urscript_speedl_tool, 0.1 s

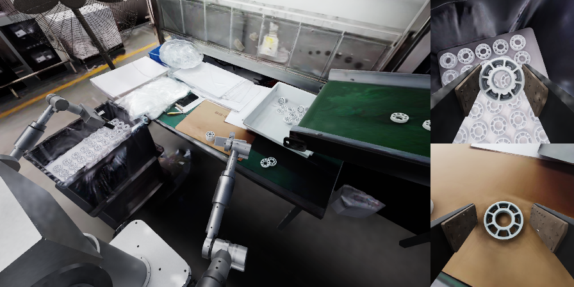R 93 792 665, 14 73 67, 98 0 -21, 66. L -623 782 791, 36 87 34, 69 0 -73, 46. Camera 814, 0 77 64, 100 0 0

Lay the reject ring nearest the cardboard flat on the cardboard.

speedl(in_tool([0.000, 0.000, 0.000, 0.00, 0.00, 0.00]), a=5) # right
rq_move(38) # right
speedl(in_tool([-0.137, -0.035, 0.165, 0.00, 0.00, 0.00]), a=5) # left
rq_move(153) # left
